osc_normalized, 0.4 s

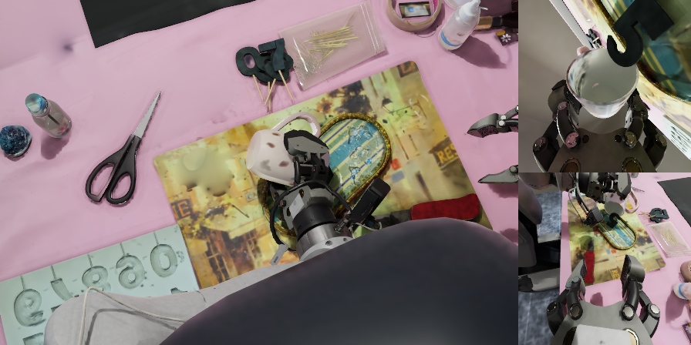R 271 -354 126, 20 88 -44, 97 -23 -1, 65. L 379 -110 83, 90 -6 -42, -32 55 -77, 81. Camera 183 12 1005, 20 -8 -98, -38 -93 0

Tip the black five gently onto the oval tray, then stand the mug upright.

[0.000, 0.000, 0.000, 0.000, 0.000, 0.000, -0.08, -0.023, -0.021, 0.019, 0.121, -0.069, 0.005, 0.34]
